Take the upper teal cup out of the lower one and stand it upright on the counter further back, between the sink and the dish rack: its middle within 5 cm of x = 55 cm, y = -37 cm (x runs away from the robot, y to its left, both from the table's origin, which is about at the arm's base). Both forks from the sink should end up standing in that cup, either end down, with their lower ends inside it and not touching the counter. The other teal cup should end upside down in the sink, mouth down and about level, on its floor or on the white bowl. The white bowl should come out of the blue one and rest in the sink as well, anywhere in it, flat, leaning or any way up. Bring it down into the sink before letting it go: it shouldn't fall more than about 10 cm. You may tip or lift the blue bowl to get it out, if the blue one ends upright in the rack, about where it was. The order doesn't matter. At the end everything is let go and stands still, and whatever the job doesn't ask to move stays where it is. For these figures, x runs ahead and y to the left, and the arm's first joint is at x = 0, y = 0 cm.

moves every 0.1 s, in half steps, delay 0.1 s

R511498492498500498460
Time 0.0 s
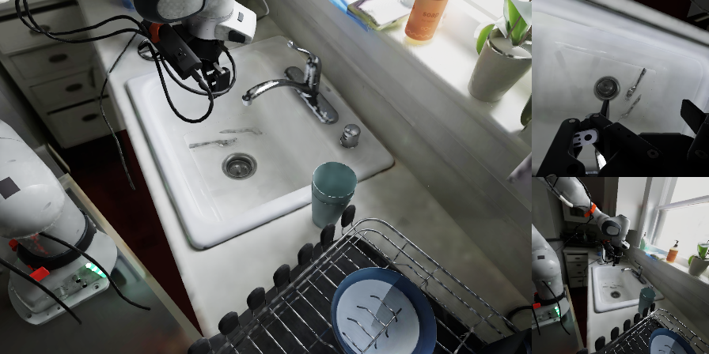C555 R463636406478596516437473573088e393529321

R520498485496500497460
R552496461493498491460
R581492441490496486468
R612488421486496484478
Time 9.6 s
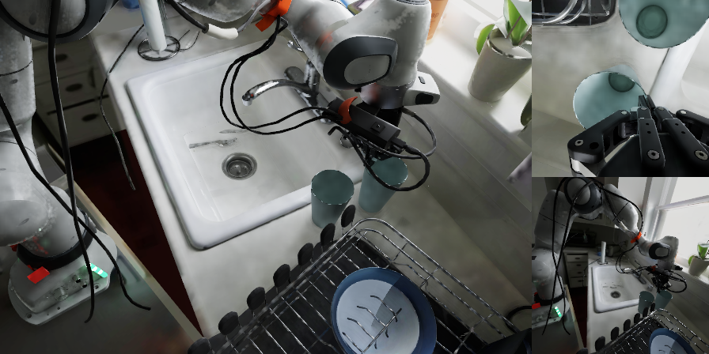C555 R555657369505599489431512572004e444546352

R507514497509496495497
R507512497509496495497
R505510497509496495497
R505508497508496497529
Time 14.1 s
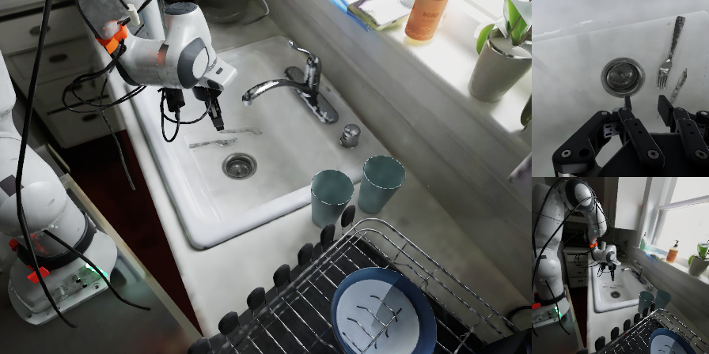C555 R466692432511599503474500597039e425541364

R548646657508538517500
R547638648508536517500
R538612617506528515500
R531588589504522513500
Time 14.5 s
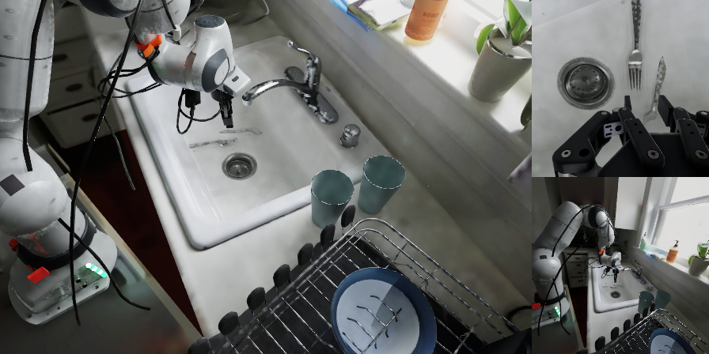C555 R471710452503600506490494599039e436558380

R522556556501516508500
R515534535499512506500
R509518520497510504500
R504512511495508503500
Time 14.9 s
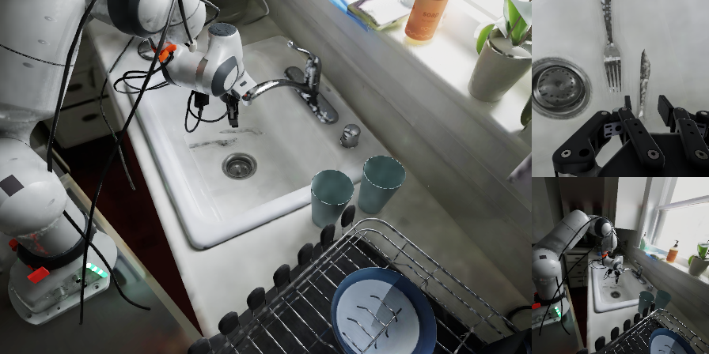C555 R474717460501600509495491599039e441567385

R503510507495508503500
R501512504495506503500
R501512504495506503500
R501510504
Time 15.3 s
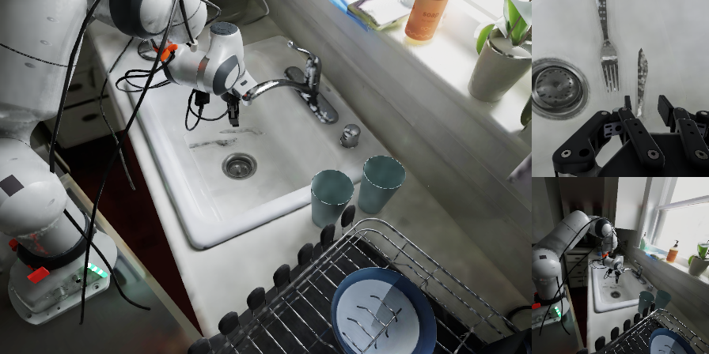C555 R475718461501600508497492600039e441568385

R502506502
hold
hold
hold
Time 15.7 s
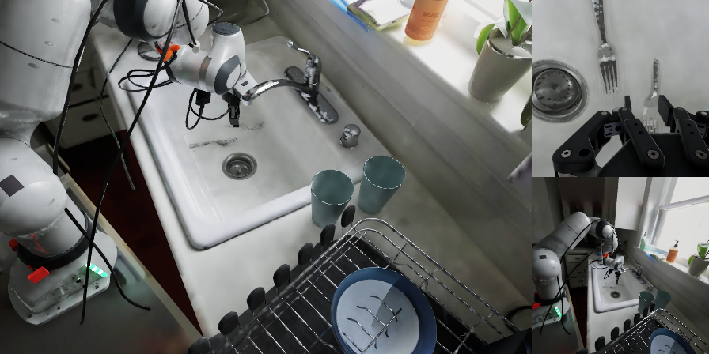C555 R475719461500600507499493600039e442569386

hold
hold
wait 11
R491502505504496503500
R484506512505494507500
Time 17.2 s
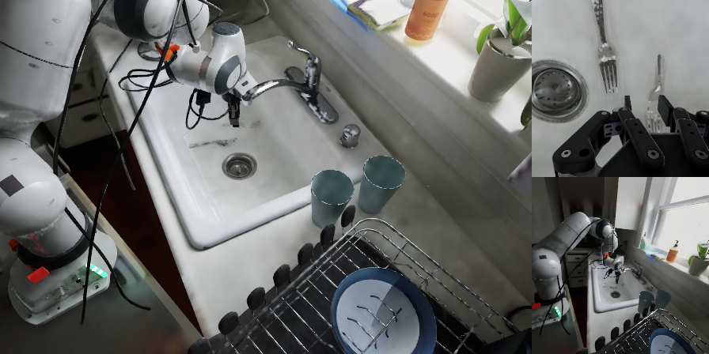C555 R475719461500600507499493600039e442570386

R470516526510488512500
R462528539516482516500
R464546541516482516493
R472558542516484514493
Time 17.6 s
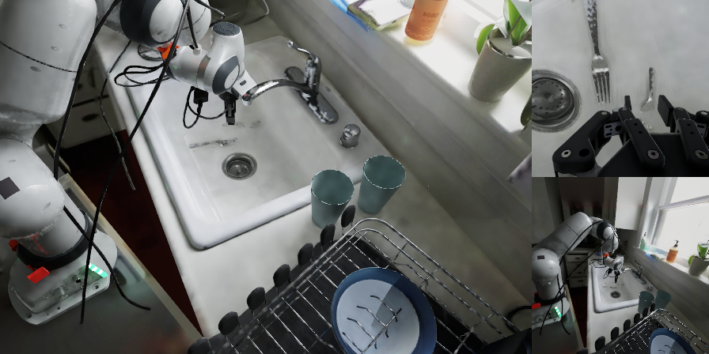C555 R470719464493599510495490599038e444571385

R486564538513488508495
R495564536512492504500
R501556533510494501500
R504548531508496499500
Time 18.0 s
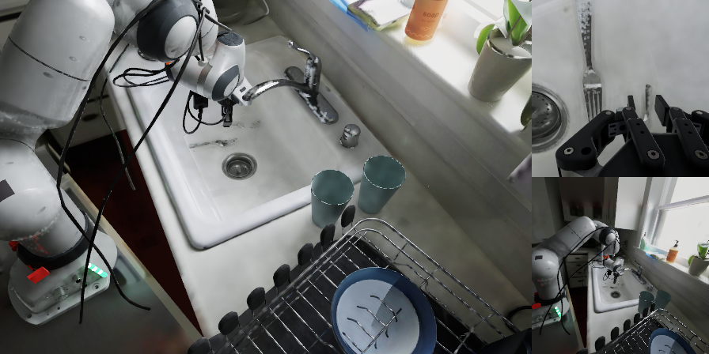C555 R466725466487598512491486599032e448576385

R506540527508498499500
R508534525508498497500
R509530523507498497500
R507526521507496497500
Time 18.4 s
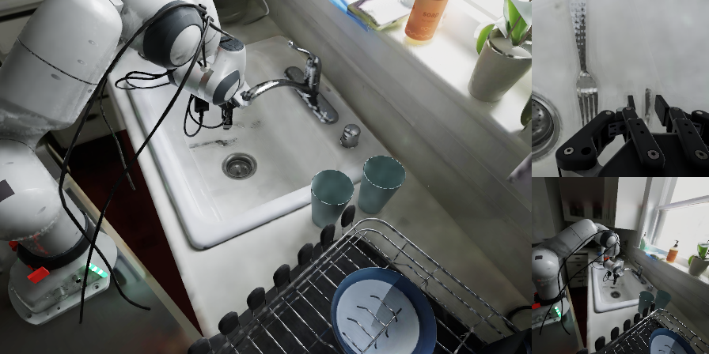C555 R465729467486598513491486599032e449579386

R507524521507496497500
R507524519507496497500
R505522519507496497500
R505520519507498497500
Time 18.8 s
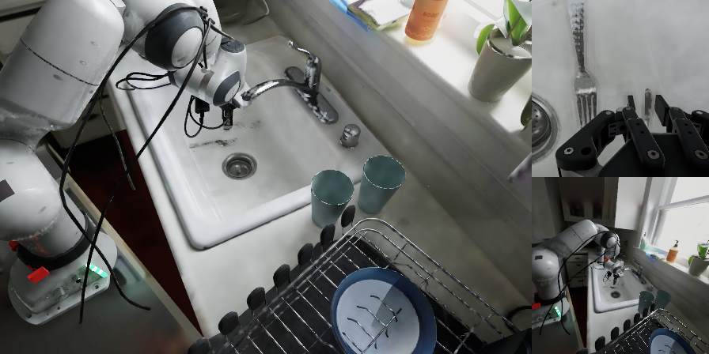C555 R465730468486598513491485598032e450580386

R505520519507498497500
R507518519507498497500
R507518519507498497468
R506518515505498497468
